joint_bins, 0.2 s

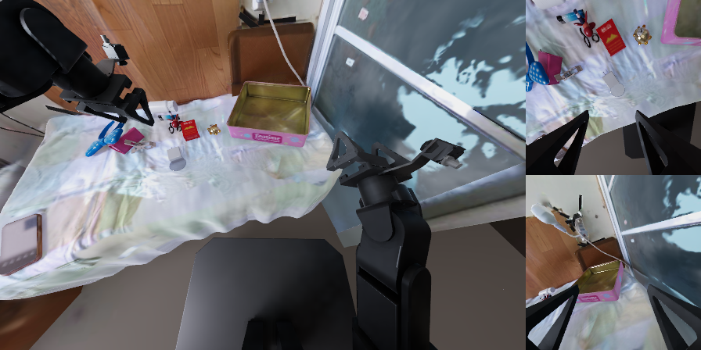R joints 17 -1 10 -143 -9 -15 31, 433 -175 191, 100 2 4, 3 -94 -33, 99. L joints 76 -68 -72 118 81 41 -88, 504 330 188, 20 -2 -98, -12 -99 0, 69. Torso joints 241. Base. Camera 216 24 422, 51 1 -86, 1 -100 0

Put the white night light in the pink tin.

128 128 128 128 128 128 128 253 128 128 128 128 128 128 128 173 130 128 128 128
